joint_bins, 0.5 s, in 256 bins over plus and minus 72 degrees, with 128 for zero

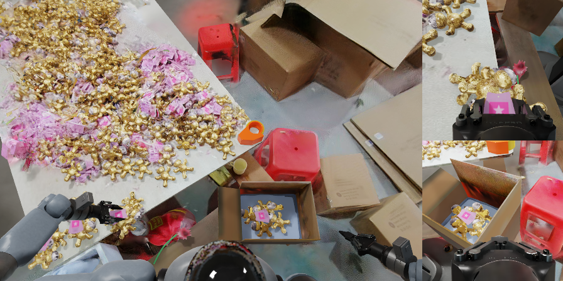R joints -137 46 96 105 37 -16 -67, 199 -479 404, 46 46 -75, 57 -81 -15, 0. L joints 34 14 41 -99 -47 -5 49, 240 425 311, 9 -50 -86, -88 -44 17, 49. Camera 78 20 1470, 42 2 -91, 5 -100 0

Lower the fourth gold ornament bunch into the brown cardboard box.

128 128 128 128 128 128 128 0 128 130 128 127 127 127 129 20
